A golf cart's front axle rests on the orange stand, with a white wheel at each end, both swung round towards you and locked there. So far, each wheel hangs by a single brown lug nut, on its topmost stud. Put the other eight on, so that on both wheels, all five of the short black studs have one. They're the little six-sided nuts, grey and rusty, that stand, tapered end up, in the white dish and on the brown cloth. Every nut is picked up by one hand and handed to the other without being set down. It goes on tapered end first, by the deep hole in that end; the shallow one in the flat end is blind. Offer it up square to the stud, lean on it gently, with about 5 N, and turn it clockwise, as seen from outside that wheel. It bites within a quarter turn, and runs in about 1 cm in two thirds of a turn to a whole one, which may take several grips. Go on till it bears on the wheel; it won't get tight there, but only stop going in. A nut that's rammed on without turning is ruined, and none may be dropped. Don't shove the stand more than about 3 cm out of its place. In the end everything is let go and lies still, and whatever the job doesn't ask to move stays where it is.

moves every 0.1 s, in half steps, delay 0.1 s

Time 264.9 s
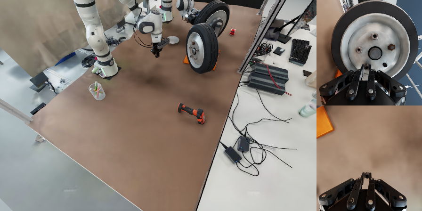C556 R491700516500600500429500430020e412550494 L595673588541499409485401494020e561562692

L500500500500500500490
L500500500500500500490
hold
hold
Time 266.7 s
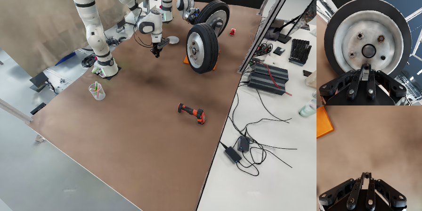C556 R491700516500600500429500430020e412550494 L595674588541499409448418477020e561562692

L504500495528496440490e498498499
L506500496527496444490e496498499
L506500496524496451490e496498499
L506500496520496461490e496498499
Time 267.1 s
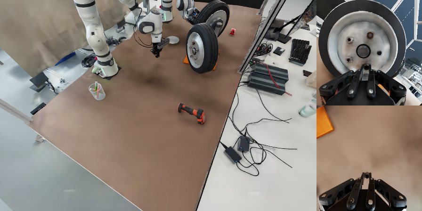C556 R491700516500600500429500430020e412550494 L595674588541499409427440468020e561562692

L506498496513496473490e496498499
L506498496508496484490e496498499
L506500496506496491490
L506500496503496497490
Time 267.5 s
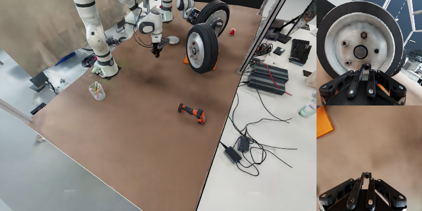C556 R491700516500600500429500430020e412550494 L595674588541499409419453464020e561562692

L506500496
L506500496
L506500496
L506500496
L506500496
L506500496
L506500496502496501522
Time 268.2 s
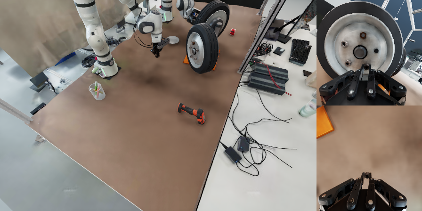C556 R491700516500600500429500430020e412550494 L595673588541499409419455464020e561562692

L506500496502496501522
L506500496502496501522
L504496495500496500514
L500492494498498499505
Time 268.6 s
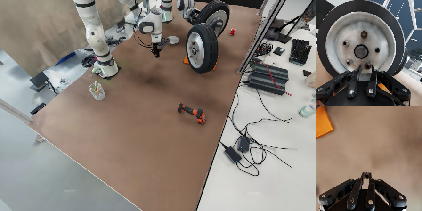C556 R491700516500600500429500430020e412550494 L595674588542501409419455462039e561562692

L500492496
L499494497
L502496501
hold
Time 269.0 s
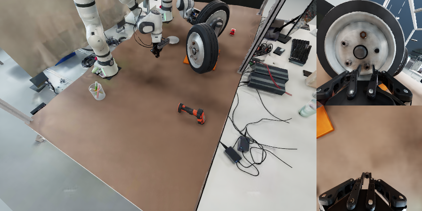C556 R491700516500600500429500430020e412550494 L595674588542500409419455462042e561562692

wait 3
R499486502510498496490 L494498515
R500474504519496490490 L489498528
R503452510531492482490 L482498540
R504434512539488477490 L478496551
R506418524543486474490 L476492555495506507500
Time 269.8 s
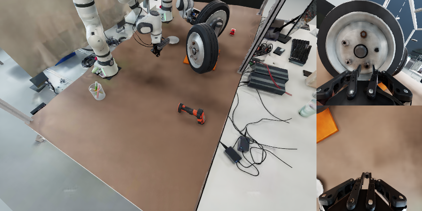C556 R493698518505599510429511430020e410550493 L594675589543501410420454462042e561561692

R508406533542486469490 L477488553492514514500
R504426527529488477490 L481484542490514513500
R508426535529488477490 L473480545487520521500e469476520
R509426542531488476490 L460478551487526527500e465474523
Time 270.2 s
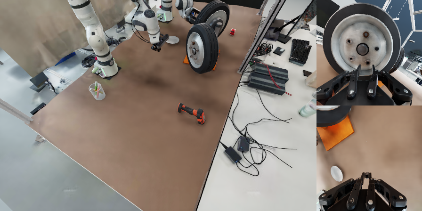C556 R495687523516594530434533432020e400547490 L592675594539501408420450466042e560560694

R507440537527488481490 L459478544488524525500
R510436545532488478490 L442470544489526528500
R513430555535486477490 L423462543487530532500
R513440548531488480490 L431464537490524526500
